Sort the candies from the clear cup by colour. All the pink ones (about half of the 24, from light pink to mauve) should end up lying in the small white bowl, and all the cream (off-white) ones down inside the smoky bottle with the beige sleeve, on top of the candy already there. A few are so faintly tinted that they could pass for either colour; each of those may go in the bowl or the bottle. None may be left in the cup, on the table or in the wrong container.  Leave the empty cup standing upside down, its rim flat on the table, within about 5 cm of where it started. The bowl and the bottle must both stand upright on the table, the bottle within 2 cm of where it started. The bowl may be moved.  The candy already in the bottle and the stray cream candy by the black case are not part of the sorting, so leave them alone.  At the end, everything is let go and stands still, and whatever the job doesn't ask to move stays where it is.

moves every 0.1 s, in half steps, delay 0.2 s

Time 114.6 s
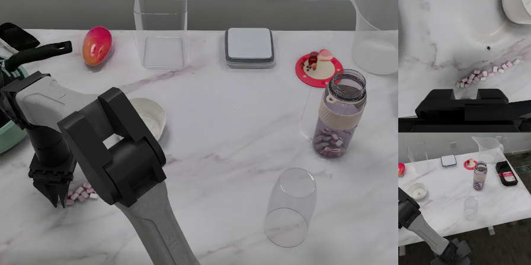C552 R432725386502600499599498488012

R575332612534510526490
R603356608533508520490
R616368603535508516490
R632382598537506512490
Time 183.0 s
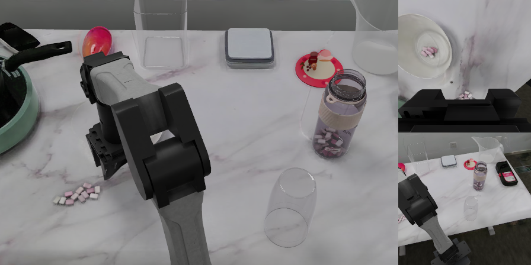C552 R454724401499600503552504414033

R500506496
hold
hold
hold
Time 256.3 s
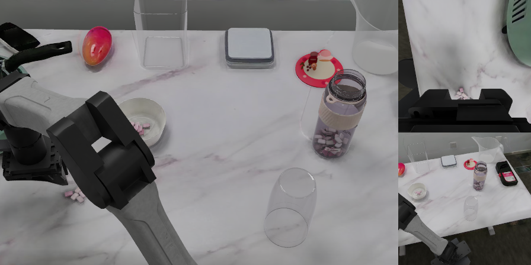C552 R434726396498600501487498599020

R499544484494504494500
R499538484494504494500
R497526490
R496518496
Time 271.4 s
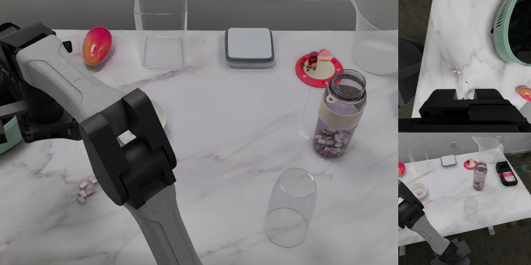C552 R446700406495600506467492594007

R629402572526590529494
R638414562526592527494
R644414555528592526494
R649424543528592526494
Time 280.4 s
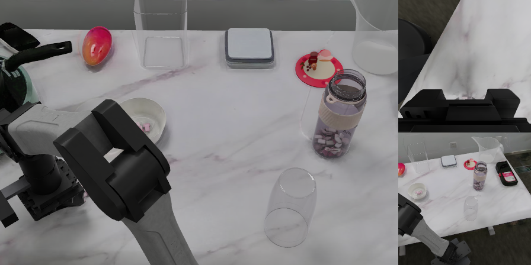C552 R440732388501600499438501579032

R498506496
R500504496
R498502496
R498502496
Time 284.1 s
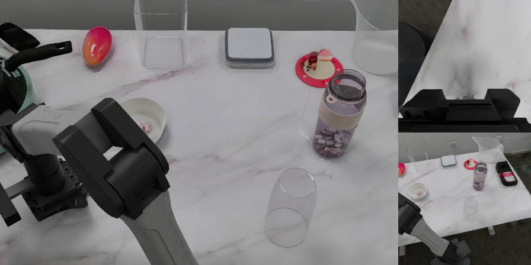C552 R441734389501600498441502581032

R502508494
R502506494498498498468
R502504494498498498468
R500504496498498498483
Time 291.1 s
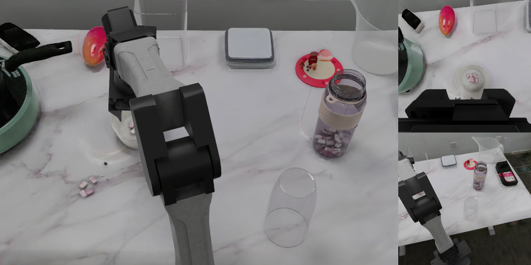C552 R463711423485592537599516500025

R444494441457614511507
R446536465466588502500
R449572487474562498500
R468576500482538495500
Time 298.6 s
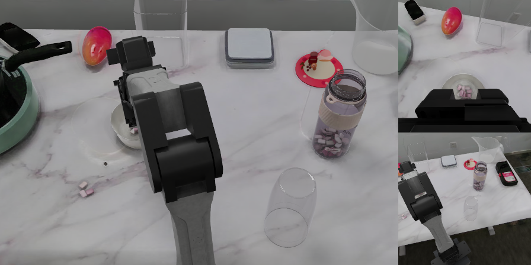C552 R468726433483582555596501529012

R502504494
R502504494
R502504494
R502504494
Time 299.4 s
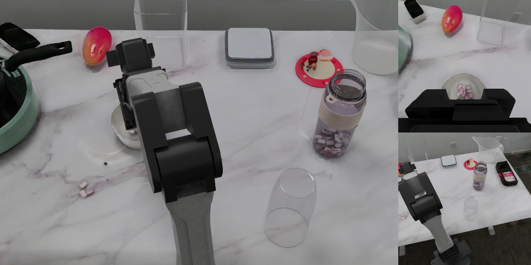C552 R468727433483582554596501529025

R500496500
R500496500
R500496500
R500496500
R500496500
R500494500
R498460506510498503500
R497424510518498507500
R481388491505514516500
R466360474489528523500
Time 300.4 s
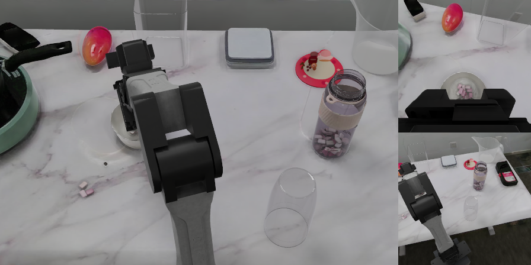C552 R469727433482582554595500530025

R439370458472554534500
R421384451466574540500
R420414435458592537500
R424436432454602531500
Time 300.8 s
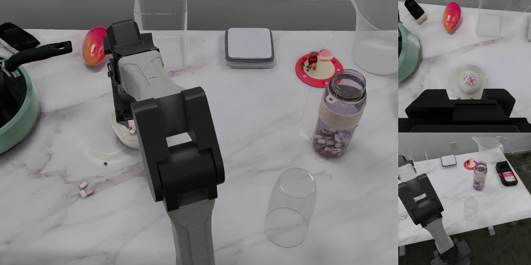C552 R465714423484590541598509517025

R422478441453606519492
R423516445452606509492
R432554464462582500500
R443568485476560497500
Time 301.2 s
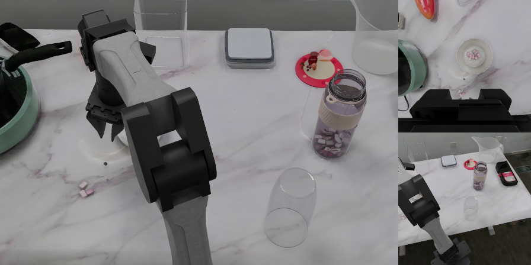C552 R455708408490598519594515469017

R462558502488538497500
R476546501492526496500
R486536497494518496500
R488530497496514498500
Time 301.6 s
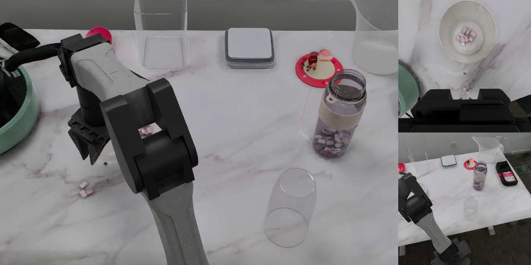C552 R447719404496600506583507444017

R490524497496510498500
R492520496496508498500
R494512496498506498500
R496508498498506498500
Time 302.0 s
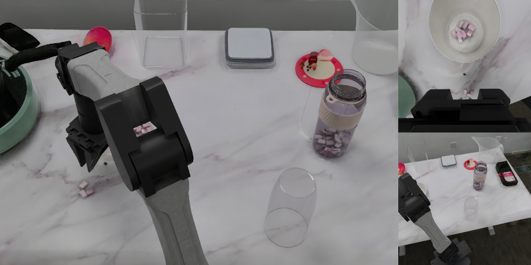C552 R445723404497600504580505440017

R496504500
R498504500
hold
hold
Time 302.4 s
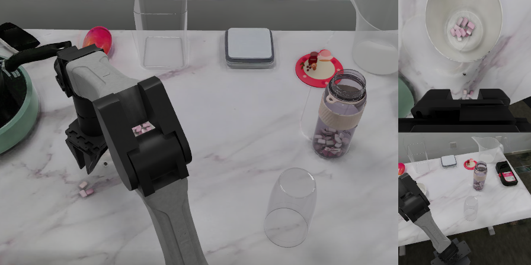C552 R445724403497600503580504440017

hold
R494510496
R490520493498502498500
R489536489496502496500
R489546489494504494500
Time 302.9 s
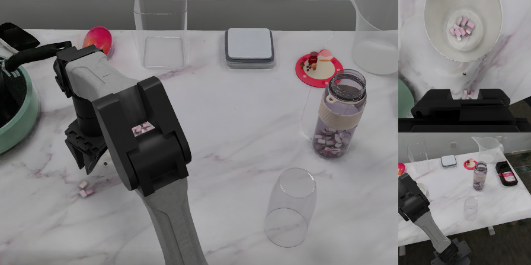C552 R444725403497600503579504439017

R493544488494504494500
R494538492496504496500
R496526496
R498520500498504498500
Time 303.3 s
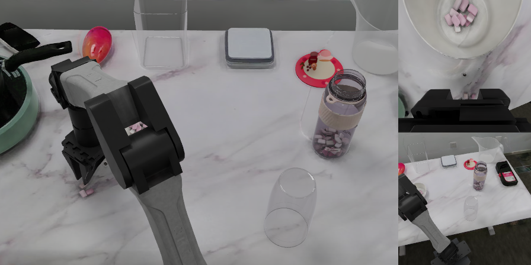C552 R442731401499600500579501439017

R500512502
R500506502
hold
R498500504
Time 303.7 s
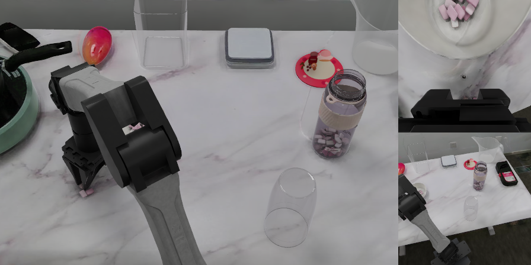C552 R442735401500600499578499438017

R498500504
R498500504
R498500504
R498500504
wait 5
R498498502500500500483
R498500502500500500483
R500498502500500500493
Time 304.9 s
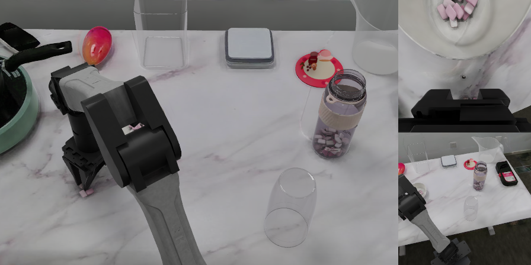C552 R442735401500600499578499437012

R500498502500500500493
R500498502500500500493
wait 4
R496470508508498506493
R493442514517498511493
R493394524519498511493
R492346537519498513493
R511312557525498515493
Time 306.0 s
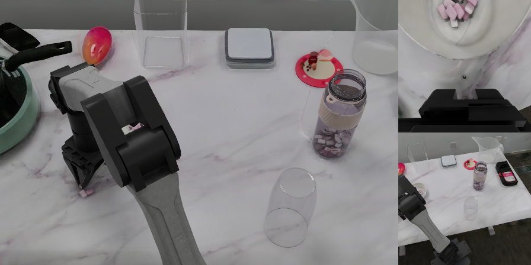C552 R441733401500600499577499437007

R532304570531496518493
R575320576535496514493
R605338578537494512493
R629362574538490506493
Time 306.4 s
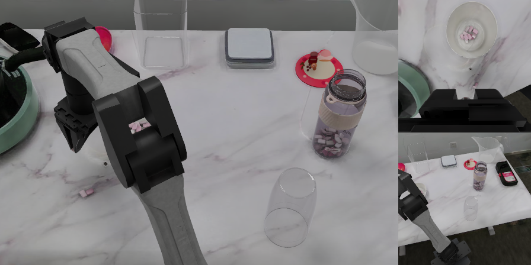C552 R442709409496600506577507436007

R642376570538488502493
R656392559538486496493
R663402552540486492493
R671412540539486486493
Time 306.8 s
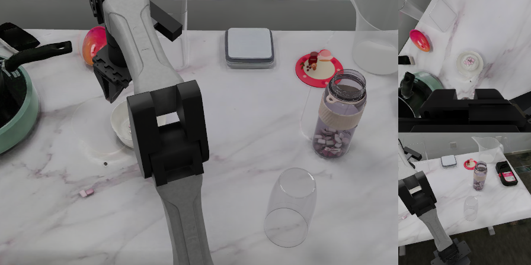C552 R462691423492597522575520437007

R672414534539486482493
R676416522539486476493
R679420513536486472493
R682424497532486468493
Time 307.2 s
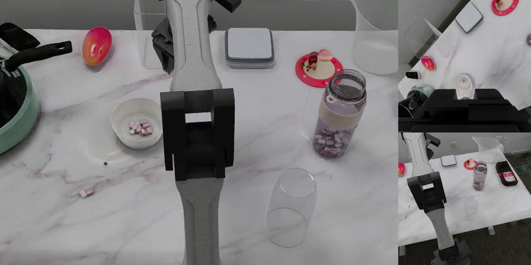C552 R489682433497593537576526441007

R684426487530488464493
R683430473526490460493
R680432461522490459493
R677440445515492457493
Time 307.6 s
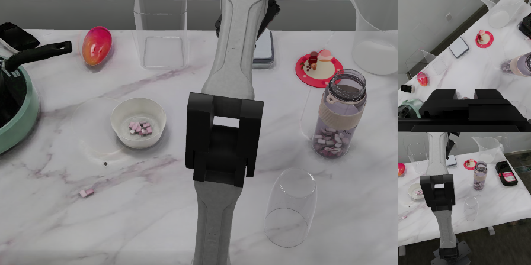C552 R519676436509587549580524445007

R674450435509494455493
R670470428503496458493
R666486422495496458493
R617520447490496473493
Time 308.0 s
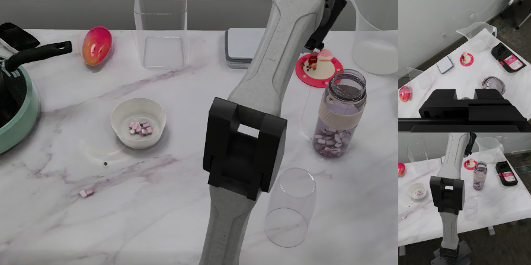C552 R549670432525578557582514445007

R569546476489494487493
R524550495490494497493
R504548502490494501493
R500538498490496503493
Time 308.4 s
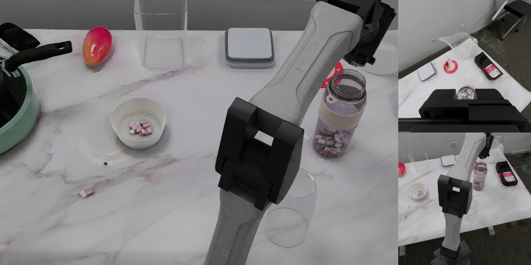C552 R569673427536575555582502443007

R498526498492496502493
R496516496494496500518
R496510494496496500518
R494506494498496498516
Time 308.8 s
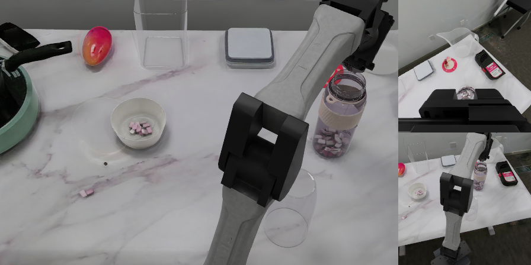C552 R570678428535577553582502443008

R494506492
R494506492
R491502490
R494500492
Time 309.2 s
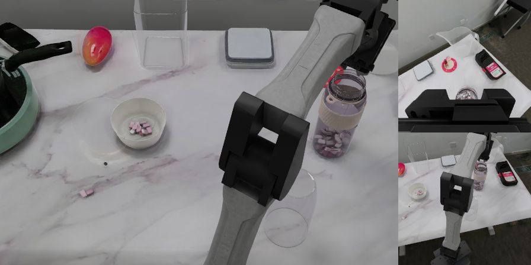C552 R570679428535577553582502443025

R494500492
R494500492
R494500492
R494500492
R494498492
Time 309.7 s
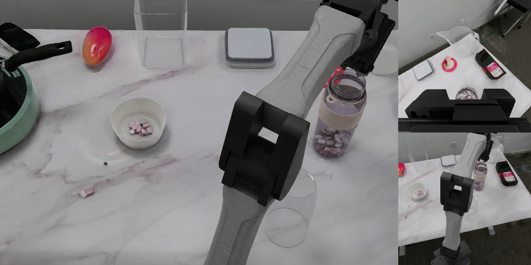C552 R570680428534578553582502443025

R494492494
R496486494
R498482496
R491446487510498493500
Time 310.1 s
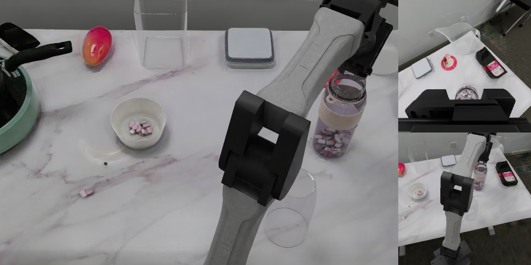C552 R569682428533579552583501444025

R487408477517498487500
R440404496518498499500
R395414514513500513500
R354448537508502528500
R337476548506506534500
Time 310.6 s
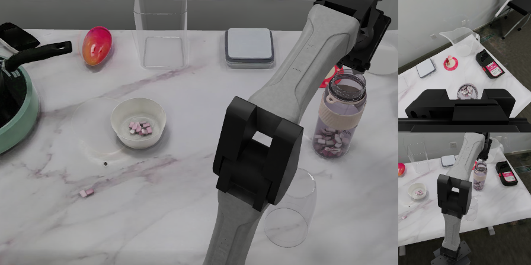C552 R564675426533577554584502446025

R334510540500512540500
R334524530495514542500
R333530516489518543500
R332538504484520541500
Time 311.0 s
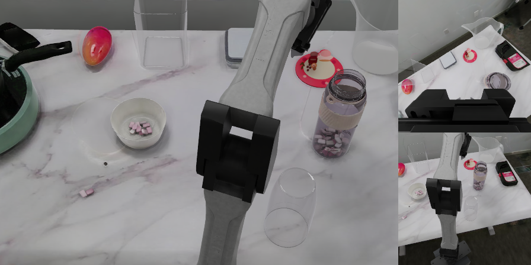C552 R535671432518581555585515449025

R331548492480522539500
R332554478476522535500
R337556460472524532500
R343552449474526528500
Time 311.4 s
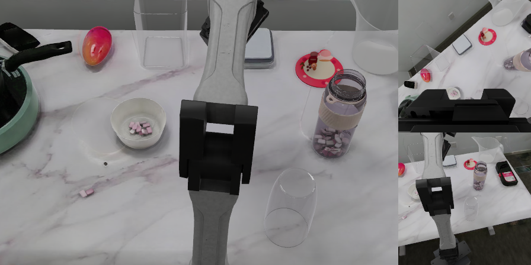C552 R506677432504588547580526445025

R352554435473528524500
R359552426475528520500
R371552418479528515500
R379558413479530513500
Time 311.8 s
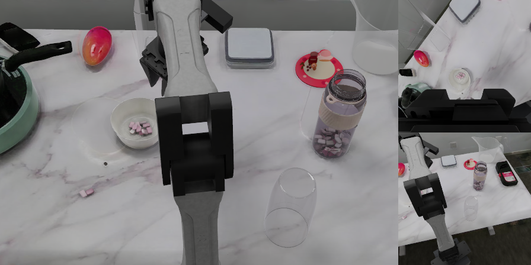C552 R478691423495596529574523436025

R396574408476530507500
R406586409476532503500
R432588434478530499500
R451582459482528497500
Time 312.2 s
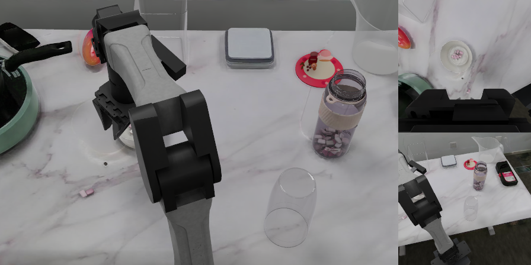C552 R457705407494599515568515429025

R473564488488524497500
R485562491488518497500
R492550492490514497500
R492538492492510496500
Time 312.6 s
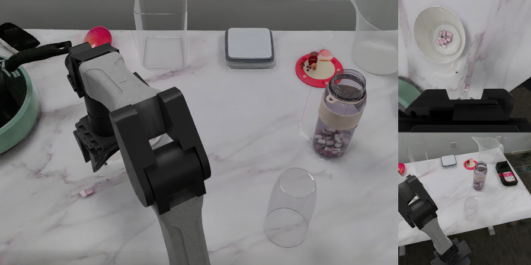C552 R449718400497600507562508422025

R492530494494508498500
R494526494494508498500
R498518494494508498500
R500514496496506498500
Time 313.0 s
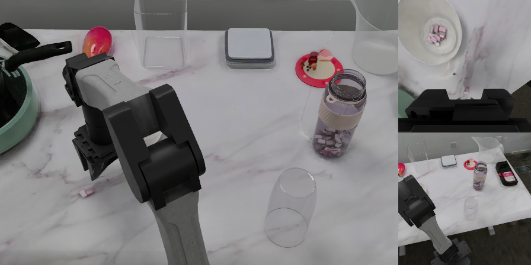C552 R448722399498600505560505420025

R500512498496504498500
R500512496
R500510498
R500510498
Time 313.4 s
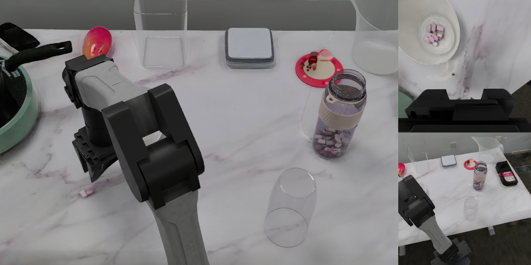C552 R448723399498600504559504419025

R500510498
R500510498
R500510498
R500510498
R500508498
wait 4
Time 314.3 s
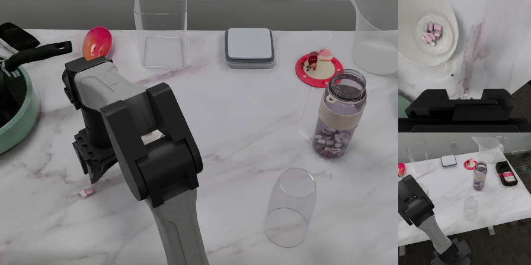C552 R448725399499600503558503418025

R498508496498502500500
R498518492
R493534490496504498500
R491542490494506498500
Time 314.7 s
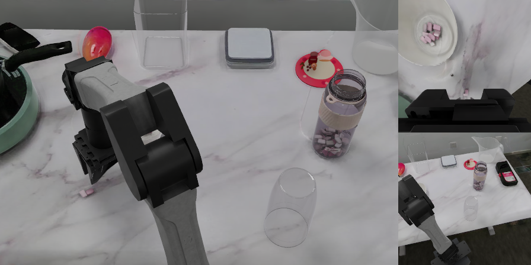C552 R448725399499600503557503418025

R492542492496504498500
R494534492496504500500
R496522496
R494516500
